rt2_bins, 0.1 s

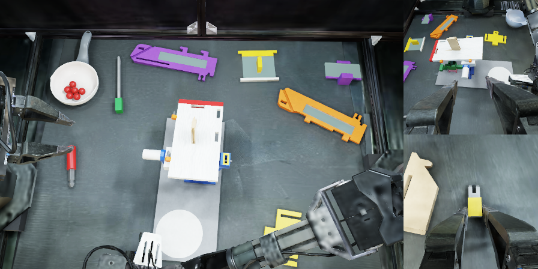R -167 158 19, 8 69 -72, 99 -12 0, 17. L 29 203 303, 7 -87 -49, -100 -9 1, 36. Camera -173 -23 868, 35 2 -94, 2 -100 -1

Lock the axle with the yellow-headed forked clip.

0 132 126 144 128 137 119 255 128 128 128 128 128 128 97
